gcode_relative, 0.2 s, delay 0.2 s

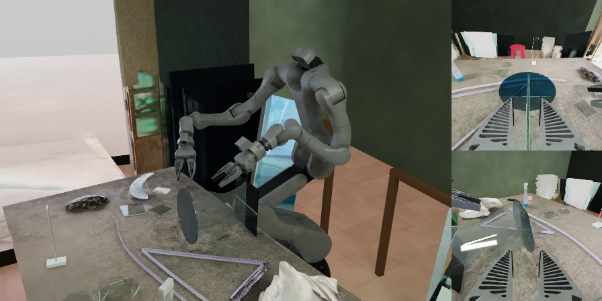R 608 24 205, 26 82 -51, 95 -32 -3, 55. L 508 225 257, 86 8 -51, 11 -99 3, 54. Camera 1006 1690 959, -32 -88 -34, -94 34 0

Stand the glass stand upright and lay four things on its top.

T1 G91 G1 X-0.2 Y5.6 Z0.0 A-0.4 B-0.4 C1.7 S54.6
T2 G91 G1 X2.4 Y0.0 Z-2.0 A0.5 B0.6 C-0.1 S53.4
